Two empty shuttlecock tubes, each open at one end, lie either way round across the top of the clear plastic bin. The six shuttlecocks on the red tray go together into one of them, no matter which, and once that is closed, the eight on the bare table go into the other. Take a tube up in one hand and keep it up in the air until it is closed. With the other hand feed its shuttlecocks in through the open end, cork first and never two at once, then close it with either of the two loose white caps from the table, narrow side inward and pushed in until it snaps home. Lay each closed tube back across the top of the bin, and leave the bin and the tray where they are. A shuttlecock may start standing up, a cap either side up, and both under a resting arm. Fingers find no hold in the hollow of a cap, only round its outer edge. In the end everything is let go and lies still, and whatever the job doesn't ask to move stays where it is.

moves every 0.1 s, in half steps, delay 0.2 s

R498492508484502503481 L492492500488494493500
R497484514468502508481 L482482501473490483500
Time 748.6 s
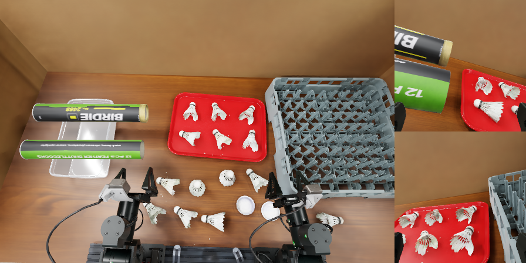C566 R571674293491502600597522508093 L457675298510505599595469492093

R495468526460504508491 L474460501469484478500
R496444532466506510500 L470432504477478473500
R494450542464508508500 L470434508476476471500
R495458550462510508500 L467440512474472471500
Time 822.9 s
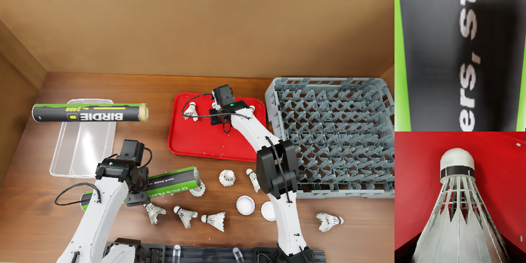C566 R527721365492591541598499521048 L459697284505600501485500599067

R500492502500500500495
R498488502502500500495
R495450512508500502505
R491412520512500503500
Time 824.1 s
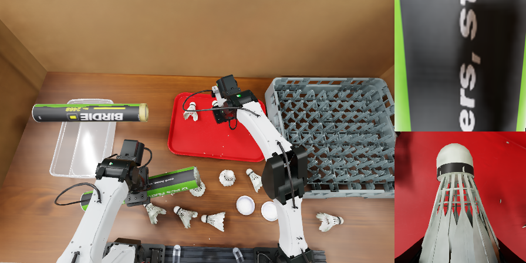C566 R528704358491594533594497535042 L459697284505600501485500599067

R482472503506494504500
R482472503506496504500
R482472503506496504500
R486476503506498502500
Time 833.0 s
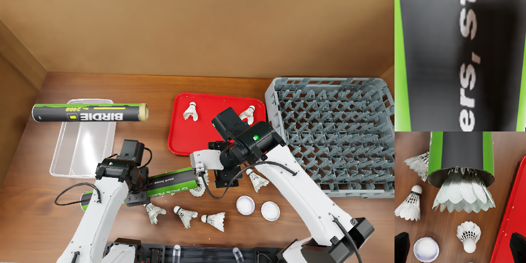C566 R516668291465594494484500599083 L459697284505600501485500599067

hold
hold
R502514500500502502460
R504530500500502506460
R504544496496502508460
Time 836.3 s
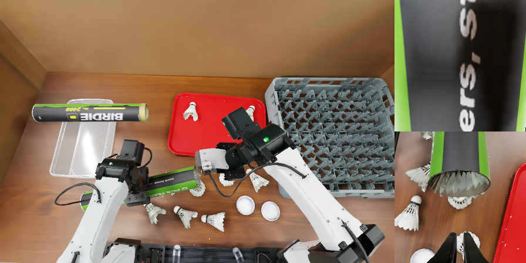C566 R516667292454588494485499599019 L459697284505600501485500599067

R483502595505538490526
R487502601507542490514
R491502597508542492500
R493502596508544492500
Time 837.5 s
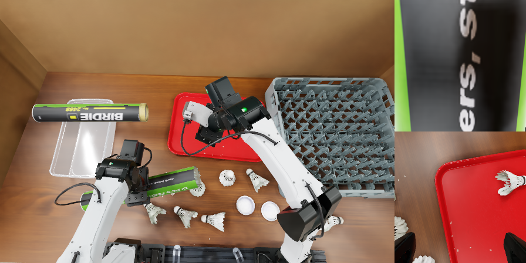C566 R507667327460588526532488594073 L459697284505600501485500599067

R501524598506562506500
R503528592506564506500
R503528588506564506500
R500530582506564508500
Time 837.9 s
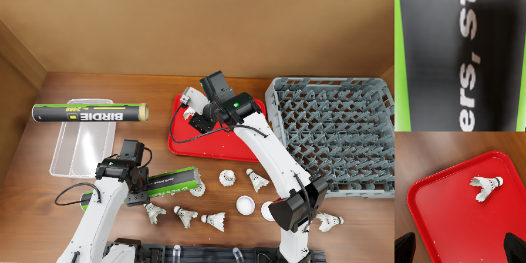C566 R504670340464585539554485583073 L459697284505600501485500599067

R498534578506564508500
R498538570506566508500
R493540564506564508500
R489542555507564510500
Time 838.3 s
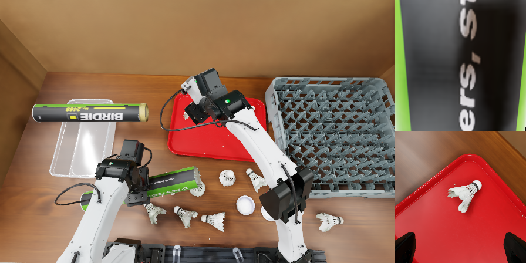C566 R504674352473582551576486564073 L459697284505600501485500599067

R489542551507564510500
R490544545509564512500
R490544541511564513500
R492544534513562515500
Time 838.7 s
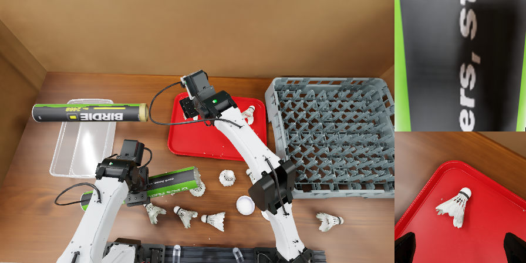C566 R501681360484580558591489540073 L459697284505600501485500599067

R492542532517562517500
R493544526517560517500
R495552520515560517500
R501568512506548508500
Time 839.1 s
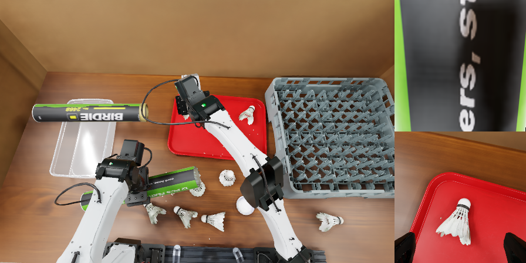C566 R498686365493575566599496514073 L459697284505600501485500599067

R504574506500536502500
R504562506500526498500
R504540508502520498500
R500526508504514498500
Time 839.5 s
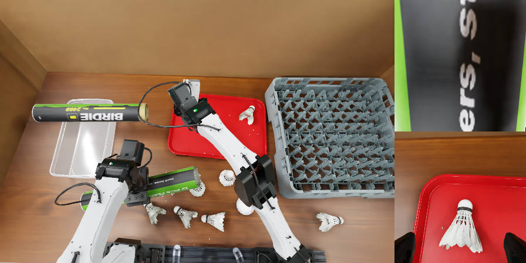C566 R497696367503574567600502494073 L459697284505600501485500599067

R498522504504512496500
R498524504504510496500
R498528504502510496500
R498530502502510496500
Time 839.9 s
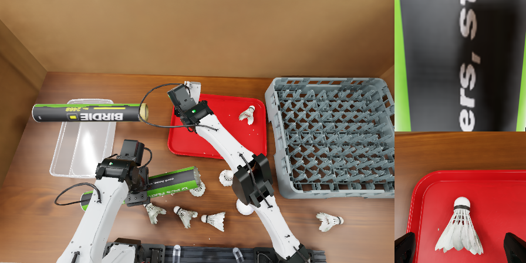C566 R498698368505574567600502490073 L459697284505600501485500599067

R496528502502510496500
R498522502502510496500
R498516502504508496500
R498510502504508496500
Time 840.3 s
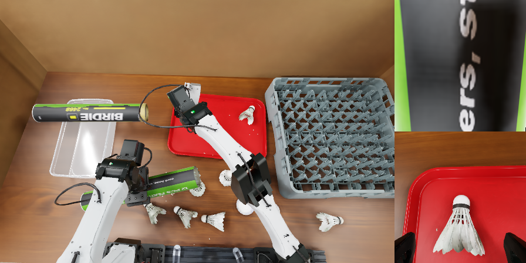C566 R498701368506575566599502488073 L459697284505600501485500599067

R498510502504506494500
R498510502504506496500
R498512502504506494500
R498512500502506496500
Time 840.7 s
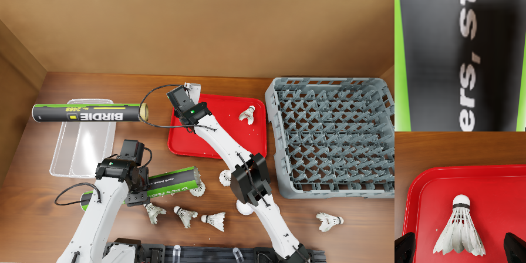C566 R497701368507575566599502488073 L459697284505600501485500599067

R500508500
hold
R502494502
R500494502
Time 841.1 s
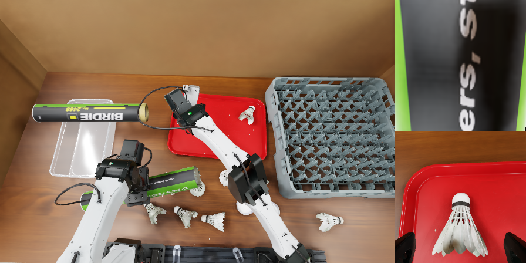C566 R497703368510574566599500486073 L459697284505600501485500599067

hold
hold
R502506498
R502504500
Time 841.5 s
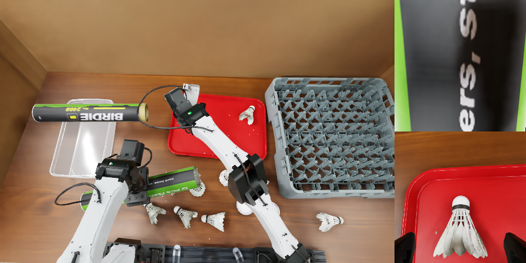C566 R497702368510574567599500485073 L459697284505600501485500599067

R502506498
R500506498
R502504498
R500532498
R500556496496500498500
R502568492494500494500
R500548492
R502548492
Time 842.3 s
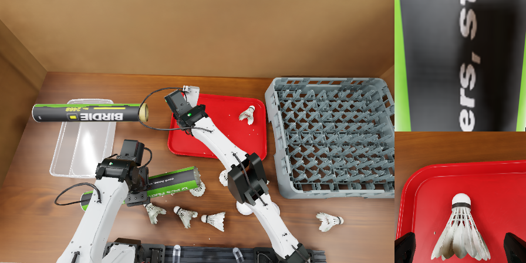C566 R497706368510574567599500485073 L459697284505600501485500599067

R500546492
R500546492496502496500
R500542492
R500536492
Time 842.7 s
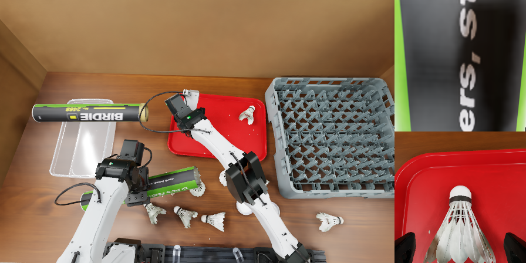C566 R497712368510574566599500485073 L459697284505600501485500599067

R498528494
R498524494
R500530492496500498500
R500532492
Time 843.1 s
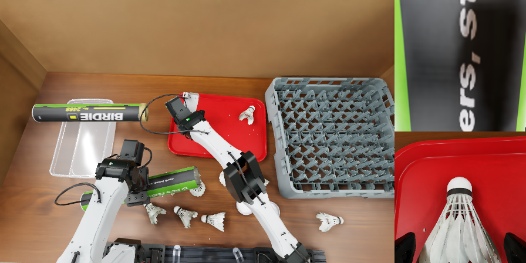C566 R497716368511575566599499484073 L459697284505600501485500599067

R500526492
R500520494
R498512494
R498512494
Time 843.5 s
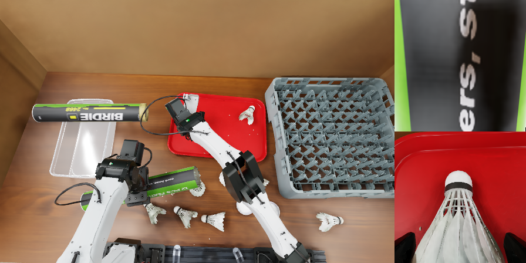C566 R497719368512575565599498484073 L459697284505600501485500599067

R498512494
R498512494
R498512496
R498510496
R500508496
R500504498
hold
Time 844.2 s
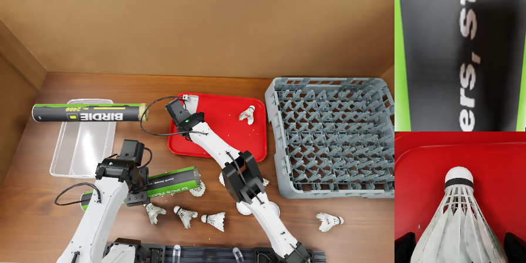C566 R497720367512576564599498484073 L459697284505600501485500599067

R498496502
hold
R498496502
R498496502
hold
R498496502
R498496502
R498496502
R500496502502500500464
R500496502502500500464
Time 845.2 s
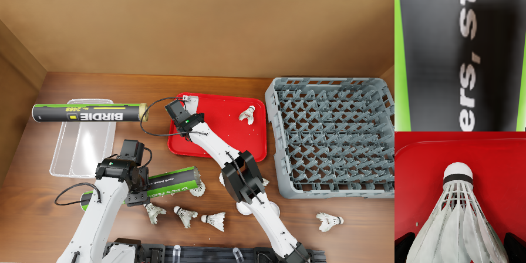C566 R497721367512576564599497484073 L459697284505600501485500599067

R500496500502500500483
hold
R502498498
R502498498
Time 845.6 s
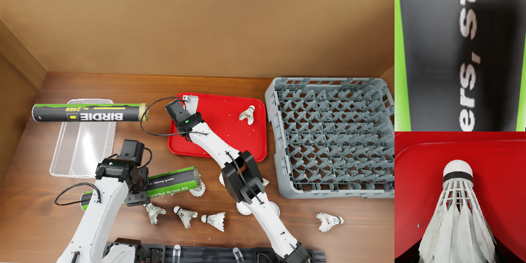C566 R497720367512576564599498484042 L459697284505600501485500599067

R502452498500498498506
R500404500502496500500
R506366494500482500500
R507338490502468500500
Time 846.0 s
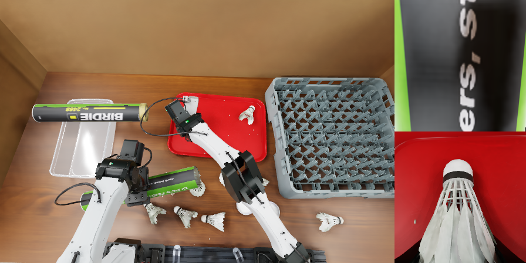C566 R498721365513577562599495484041 L459697284505600501485500599067

R508358494504470502500
R504396500504480502500
R508448504502490502500
R512480503
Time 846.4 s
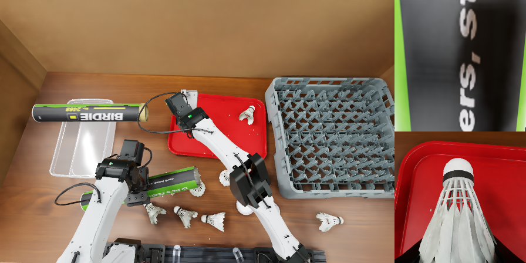C566 R497704363507578563600494496041 L459697284505600501485500599067

R512478505
R514476507
R513472509
R510474507
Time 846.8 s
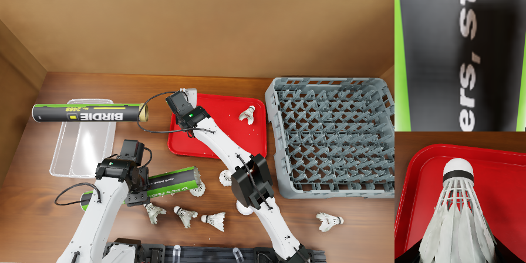C566 R497704362505578562600494499041 L459697284505600501485500599067

R504474504
R500480500
R498490500
hold
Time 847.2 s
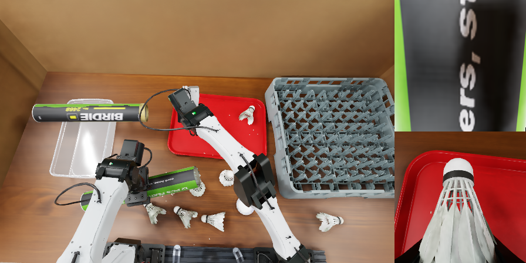C566 R499701363505578563600494499041 L459697284505600501485500599067

R498506498
R498506498
R498506498
R498506498
R500506498
R500506498
hold
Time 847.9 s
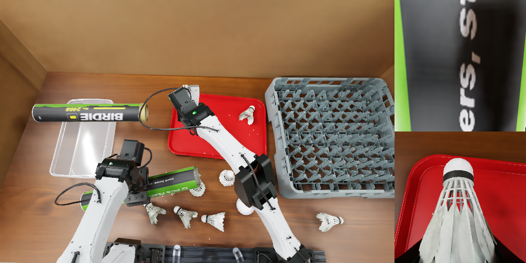C566 R499700363504578563600495499041 L459697284505600501485500599067

hold
hold
R509492489494486492500
R523484479485474487500
R534474468481462481500
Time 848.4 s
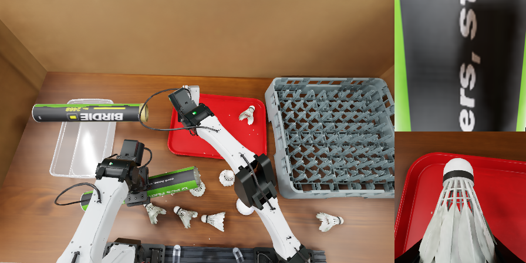C566 R499700363505578562600494500041 L459697284505600501485500599067

R540460468481456483500
R542458464481452483500
R540464460481450485500
R536472452481448485500
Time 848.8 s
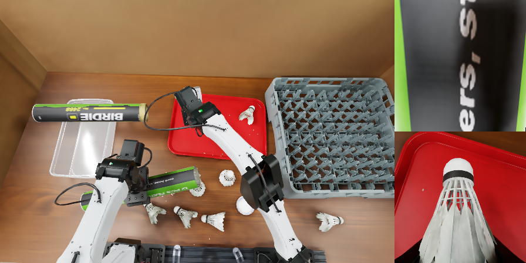C566 R504698357502584555598486517041 L459697284505600501485500599067

R535476448479446485500
R535474446479446487500
R533472446482444491500
R533470442482444495500
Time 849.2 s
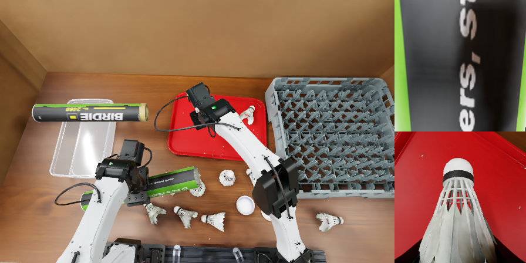C566 R511693350497589545589482542041 L459697284505600501485500599067

R533472436482442495500
R531472434484442499500
R528474430484440501500
R528474428484440503500
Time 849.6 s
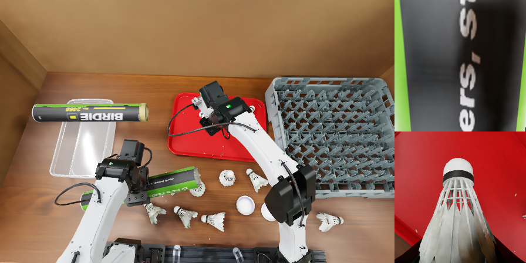C566 R519687339490594533572484567041 L459697284505600501485500599067

R526472427486440505500
R524472423486440507500
R522472421488440509500
R520472419489440513500
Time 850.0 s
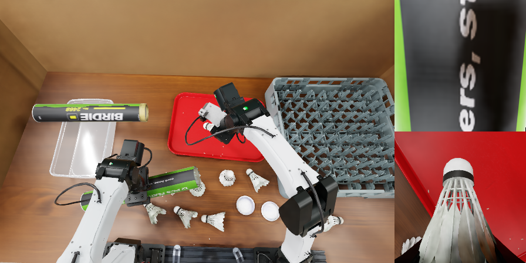C566 R525683329483596523554489583041 L459697284505600501485500599067

R520474417491440514500
R518474415491440518500
R516474415493442520500
R505482442495456518500
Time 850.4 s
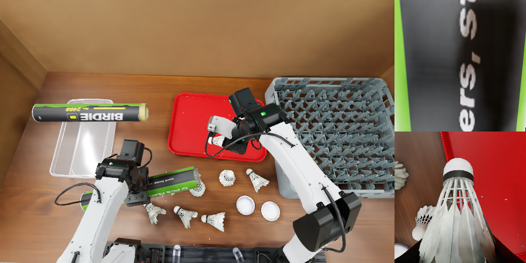C566 R530678316475596511530496595041 L459697284505600501485500599067

R503480440497458520500
R506482430495454520500
R505486442495464516500
R481486445499464520500
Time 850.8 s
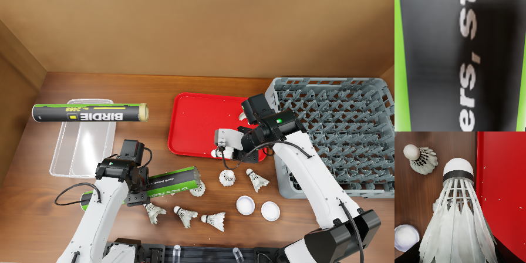C566 R533674306466594503508499600041 L459697284505600501485500599067

R463494436497464522500
R439508443495472518500
R416514458497482514500
R408522471494490508500
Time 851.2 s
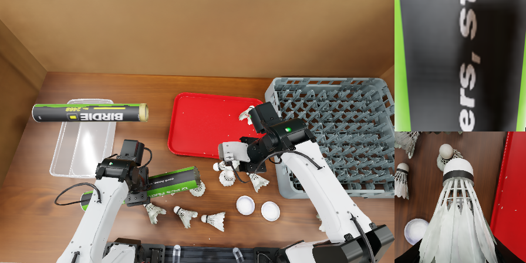C566 R533673297460592497491499600041 L459697284505600501485500599067

R433522473490500505500
R443524479488504501500
R451526483486506499500
R453528486488504499500
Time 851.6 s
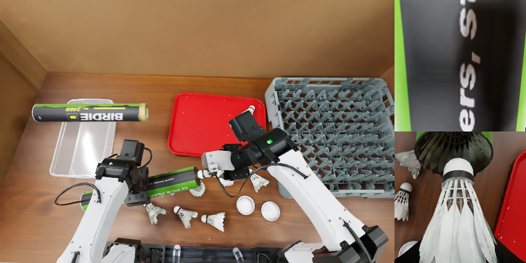C566 R520674293456590497483494598041 L459697284505600501485500599067

R459532490488504497500
R468534492488504497500
R472534491488504495500
R476532491488504495500
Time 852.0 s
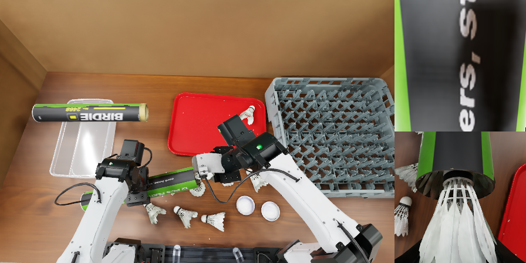C566 R514674292454589498484494598041 L459697284505600501485500599067

R476532491488502495500
R478532493488502495500
R476532493488502495500
R480528495490502497500
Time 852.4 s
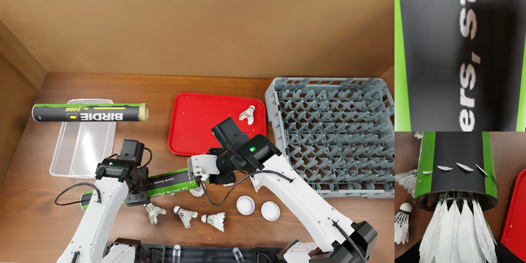C566 R511676291454589497485495599041 L459697284505600501485500599067

R484524495490500497500
R490522497492500496500
R490522497492500496500
R490522495492500496500
